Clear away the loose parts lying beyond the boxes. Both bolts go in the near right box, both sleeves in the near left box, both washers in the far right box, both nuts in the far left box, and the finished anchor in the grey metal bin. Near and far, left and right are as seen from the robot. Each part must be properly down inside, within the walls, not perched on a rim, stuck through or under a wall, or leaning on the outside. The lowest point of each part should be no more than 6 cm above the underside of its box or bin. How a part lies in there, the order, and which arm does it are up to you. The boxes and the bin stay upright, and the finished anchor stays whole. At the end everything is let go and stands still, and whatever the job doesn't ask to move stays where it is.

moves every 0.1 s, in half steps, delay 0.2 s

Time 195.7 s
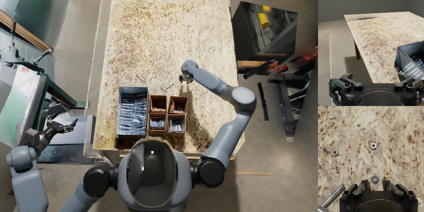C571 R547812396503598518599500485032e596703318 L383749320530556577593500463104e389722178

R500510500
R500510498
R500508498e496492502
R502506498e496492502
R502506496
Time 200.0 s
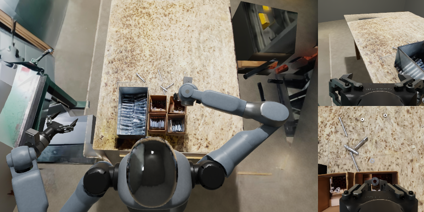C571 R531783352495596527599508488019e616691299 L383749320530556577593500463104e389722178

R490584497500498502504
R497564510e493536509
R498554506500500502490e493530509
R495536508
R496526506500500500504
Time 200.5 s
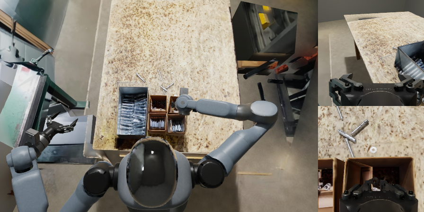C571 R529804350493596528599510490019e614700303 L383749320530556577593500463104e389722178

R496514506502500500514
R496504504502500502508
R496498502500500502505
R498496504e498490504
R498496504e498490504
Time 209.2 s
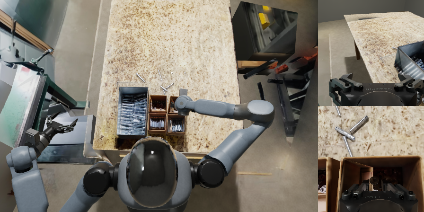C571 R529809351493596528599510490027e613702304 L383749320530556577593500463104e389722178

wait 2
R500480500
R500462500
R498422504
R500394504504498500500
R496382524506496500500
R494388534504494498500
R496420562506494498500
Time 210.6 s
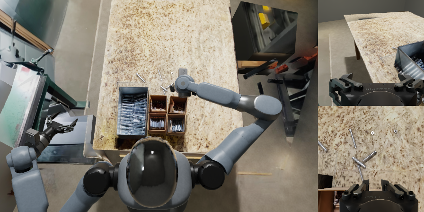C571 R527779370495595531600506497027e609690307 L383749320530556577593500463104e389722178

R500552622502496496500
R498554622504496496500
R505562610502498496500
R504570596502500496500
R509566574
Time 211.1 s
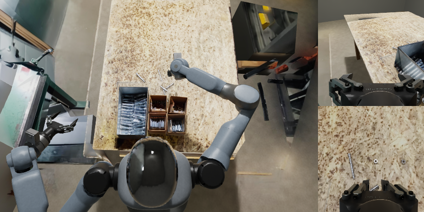C571 R525790401497594534600502505027e594697319 L383749320530556577593500463104e389722178

R507562552500500498500e446504526
R508548530e459490519
R511528521
R505512512
R502508502
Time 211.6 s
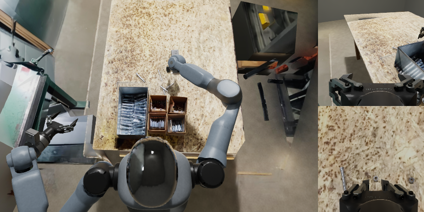C571 R525804415498594535600500506027e581701326 L383749320530556577593500463104e389722178

R500506496
R500506498
R502506498
R500504498
hold
hold
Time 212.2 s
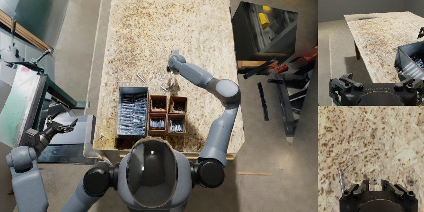C571 R525805416498594535600500505027e580701326 L383749320530556577593500463104e389722178

R500514500
R500526500500502500500
R502532500
R500530502500502498500e478494507
R502522502e479486509
R502510504
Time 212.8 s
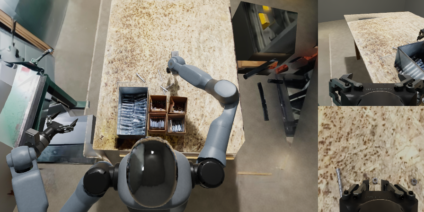C571 R525811416498594535600500504027e579703327 L383749320530556577593500463104e389722178

R502502506
hold
R500502502500500500473
R500502500500500500473e492486503
R500502500500500500484e492484503
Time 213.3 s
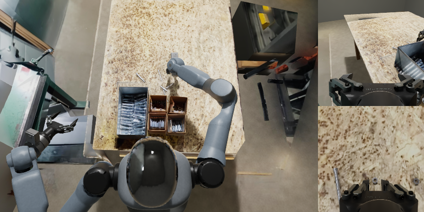C571 R525813417499594535600499504021e576702328 L383749320530556577593500463104e389722178

R500500500500500500488
R500500500500500500488
R502502498500500500488
hold
hold
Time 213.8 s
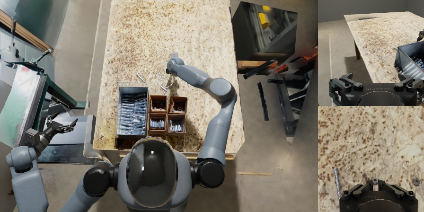C571 R525813417499594535600500504012e575701328 L383749320530556577593500463104e389722178

hold
hold
hold
R495486488
R491474479
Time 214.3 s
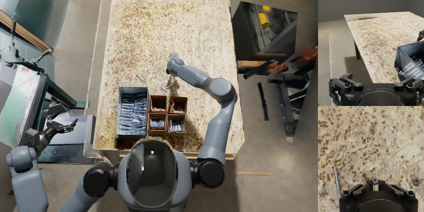C571 R525813417499594535600500504012e576700328 L383749320530556577593500463104e389722178

R475446450500500504490
R463424424500500506490
R452412405499496508490
R445412395499494510490
R449414393499496510490e558474466
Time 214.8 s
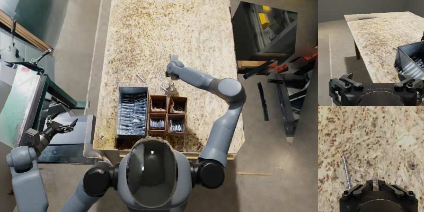C571 R522803404498594534600501502012e583693325 L383749320530556577593500463104e389722178

R449416391497496510490e554486468
R445420389497496512490
R445420391499496510490
R445436389501496510490
R442452388501496510490e521522489
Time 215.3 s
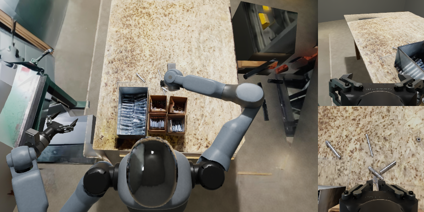C571 R511784376489595530599510503012e596686317 L383749320530556577593500463104e389722178

R450494405498496506490e508550503
R449530423497496508490
R461574453496498506490
R464600476498498506490
R479602491e485578511
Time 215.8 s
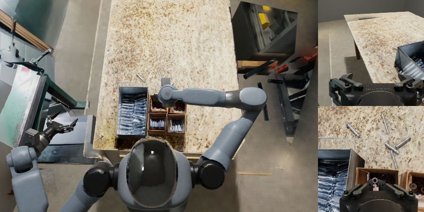C571 R499782353482594529598517504012e598692316 L383749320530556577593500463104e389722178

R486586505498500504490e490570507
R489566511
R495552510
R493536511
R495528508
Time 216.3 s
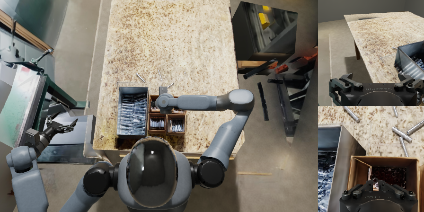C571 R494804352479594528598520505012e594705319 L383749320530556577593500463104e389722178

R495514508500500500514e487492509
R496504504500500500508e489484509
R497494510504500500506
R497494508
R496494504
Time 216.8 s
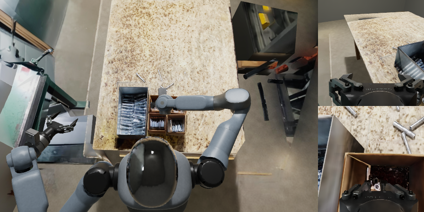C571 R494809352479594527598520505020e592706320 L383749320530556577593500463104e389722178

R496494506
R496496504
R496496504
R498496504
hold
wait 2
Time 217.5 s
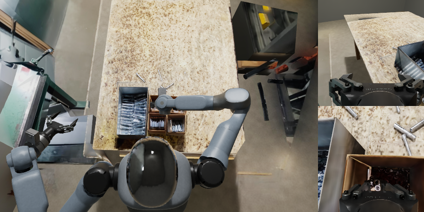C571 R493809353479594528598520505020e592705320 L383749320530556577593500463104e389722178

R502482498
R506462494
R509422491500502500500
R515394487498504498500
R524384506500504498506
R538392524502506496506e534474476
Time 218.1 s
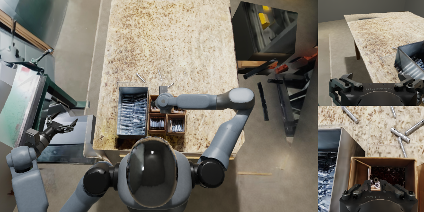C571 R495798351481594527598519503020e595701319 L383749320530556577593500463104e389722178

R558422554502508494500e536492474
R565448570500508496500
R582480593497514492500
R583496607499514492500
R585520609499516492500
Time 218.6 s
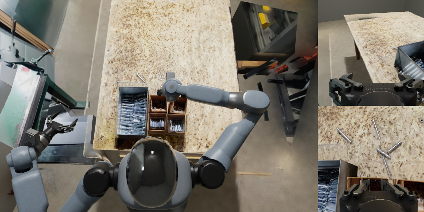C571 R508777362486595528599515498025e602694314 L383749320530556577593500463104e389722178

R585530609497516492500
R583542603495514490500e485528513
R579546603497516490500e477534520
R577554599497516492500
R577556599498514494500
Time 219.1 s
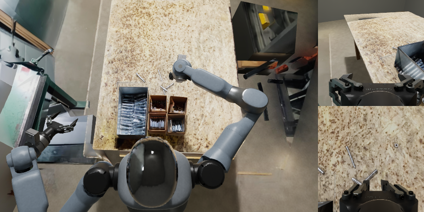C571 R528782390497596528599507487025e601696315 L383749320530556577593500463104e389722178

R576564589498512494500
R571570579498510494500
R554568557498508494500
R541564539498508496500
R524550522
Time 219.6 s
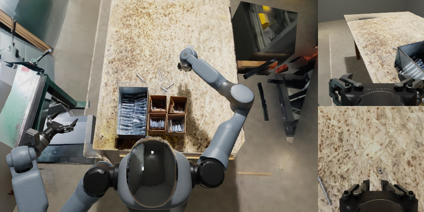C571 R545796413505596527598501478025e592703321 L383749320530556577593500463104e389722178

R517538511
R508520503
R502512496e494494504
R500506496e496492502
hold
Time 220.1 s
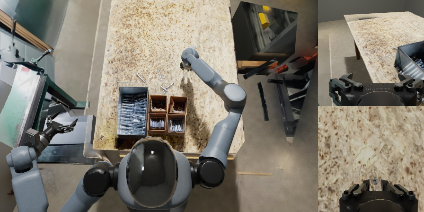C571 R550805417506596526597500475025e587707323 L383749320530556577593500463104e389722178

hold
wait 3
R498514500
R498526500
R502536496
R506536496
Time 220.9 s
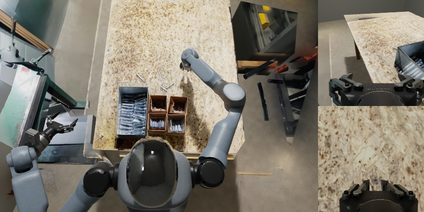C571 R549807418506596526597501476025e586707323 L383749320530556577593500463104e389722178

R504528498e488498507
R502520498e488492507
R506506502
R504502504
R504502502500502498474
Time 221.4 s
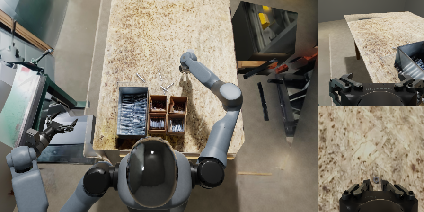C571 R549813417506596526597500476025e584708324 L383749320530556577593500463104e389722178

R502502500500502498474
R502502500500500500485
R504502500500500500489
R504502500500500500489
R504502500500500500489
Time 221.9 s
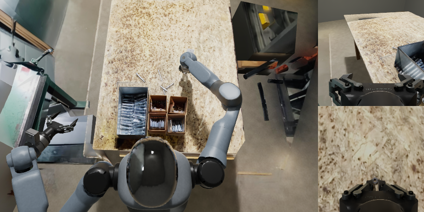C571 R549813417507596526597500475012e584708324 L383749320530556577593500463104e389722178

R504502500
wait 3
R493490488
R487478479
R463452454500496500490
R442434436502492502490
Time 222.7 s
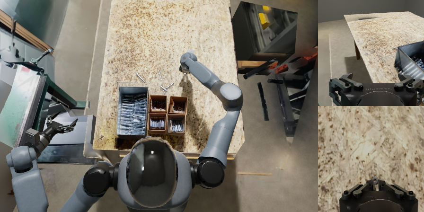C571 R549813415507596526597499475012e586707323 L383749320530556577593500463104e389722178

R422424419502488504490
R420426409500488504490
R420424405500486504490
R422424405502486504490e533486478
R422426405502486506490e527492482
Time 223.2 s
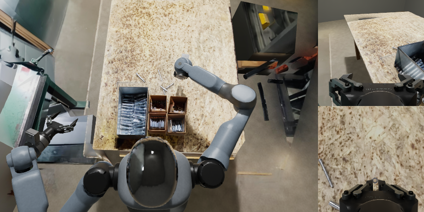C571 R536798397505596526598500480012e595699319 L383749320530556577593500463104e389722178

R419432401502486506490
R421436401502486504490
R417436401502484504490
R419454401502486504490
R415470399502486504490
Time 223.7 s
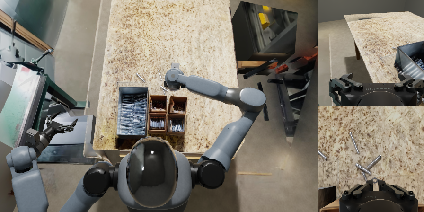C571 R518781372499596527599503490012e599695316 L383749320530556577593500463104e389722178

R428506417500488502490
R438534436502490502490
R457572459500492502490
R466598472498490500490
R483594489
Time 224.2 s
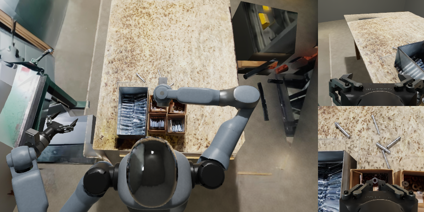C571 R501782353495596529600506499012e593695320 L383749320530556577593500463104e389722178

R490580499498496502490
R496560506
R500550504
R496534506
R494528502e484500507
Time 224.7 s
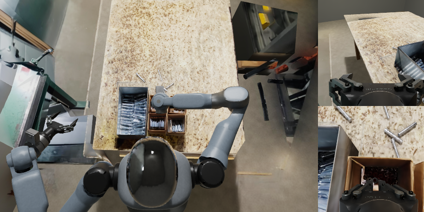C571 R498802352493596528600507503012e589704322 L383749320530556577593500463104e389722178

R494514502500500500514e486492507
R498502502502500498508
R496496504502500500506
R496496502
R496496502
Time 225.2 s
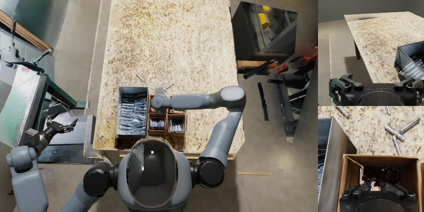C571 R498808352493596528600506502020e587705323 L383749320530556577593500463104e389722178

R496496502
R496496500
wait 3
R500478500
R500456500
R501410508506494506500
R503380510513490511500
R510380533517486513505
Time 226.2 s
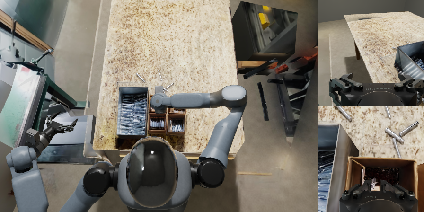C571 R497801352492596528600507504020e589702322 L383749320530556577593500463104e389722178

R515398547517482513505
R529440578516476507500e557492458
R537474600516470503500e544504465
R543524605508464493500
R547554605505456486500
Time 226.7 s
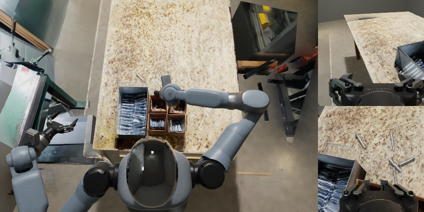C571 R500777365477589539596514525024e601693314 L383749320530556577593500463104e389722178

R538584582499454482500
R534604558495456480500e441462540
R522600533495464482500e435460542
R526582528497474484500
R513562513497486490500
